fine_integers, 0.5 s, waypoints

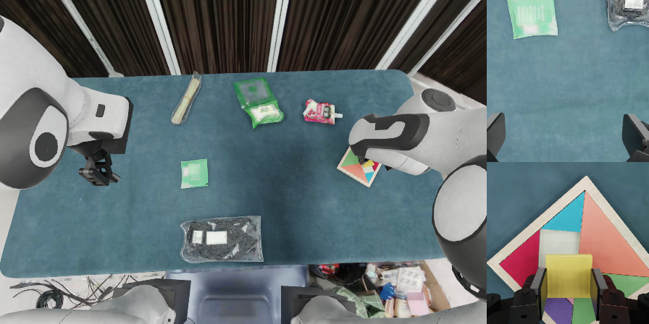R 477 -403 51, 1 -2 -100, -32 95 -2, 32. L 335 258 310, 0 -3 -100, -100 -4 0, 85. Camera 139 -11 833, 36 1 -93, 6 -100 1
47748,-40339,5071,-5026,30982,-302,3159,33451,25779,30961,22582,-21618,337,8496

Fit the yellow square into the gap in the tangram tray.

46830,-41694,5148,-3705,31208,26,2145,33450,25779,30959,22582,-21618,336,8497
